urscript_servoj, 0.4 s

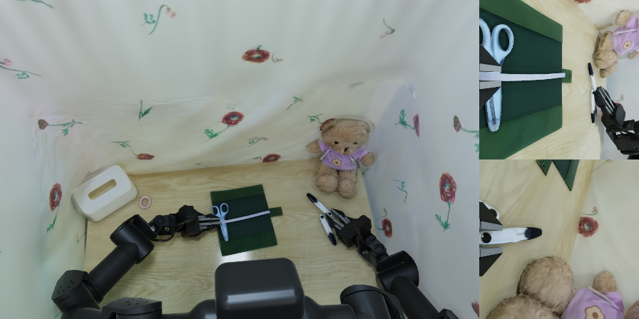R joints 19 -50 20 -86 -36 -18 17, 366 -305 18, 76 51 -41, 56 -83 -1, 18. L joints -20 49 -56 -85 25 -10 -40, 359 96 28, 13 -87 -47, -99 -15 0, 10. Camera 9 30 1366, 40 -2 -92, -5 -100 0
servoj([0.3384, -0.8765, 0.3445, -1.5065, -0.6255, -0.3173, 0.2980]) # right
rq_move(213) # right
servoj([-0.3473, 0.8510, -0.9827, -1.4809, 0.4386, -0.1754, -0.6991]) # left
rq_move(232) # left

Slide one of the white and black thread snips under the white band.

servoj([0.3070, -0.8771, 0.3561, -1.4612, -0.6180, -0.3447, 0.3618]) # right
rq_move(255) # right
rq_move(255) # left
